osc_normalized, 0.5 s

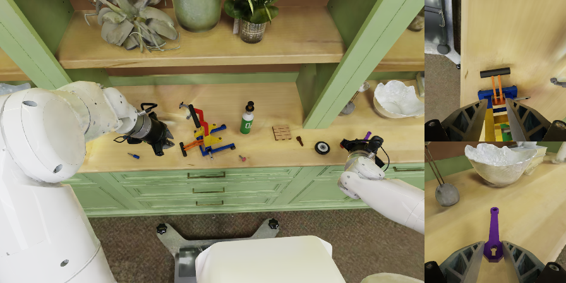R 479 -530 45, 63 -58 -52, -69 -73 -2, 24. L 494 173 117, 19 -41 -89, 97 20 12, 22. Camera 85 53 809, 50 -2 -87, -5 -100 0

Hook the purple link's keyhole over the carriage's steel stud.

[0.051, 0.418, 0.046, 0.142, 0.019, 0.294, 1.00, -0.128, -0.250, 0.114, 0.047, -0.256, -0.193, 0.53]
